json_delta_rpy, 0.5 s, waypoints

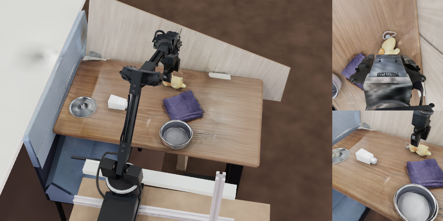R 435 -51 58, -1 1 -100, 97 -24 -1, 56. Camera -620 -240 1176, 62 12 -77, 19 -98 0

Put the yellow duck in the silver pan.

{"arm": {"position": {"x": 0.8, "y": 1.7, "z": -20.5}, "rotation": {"roll": -0.4, "pitch": -0.5, "yaw": 0.5}, "grip": 1.00}}
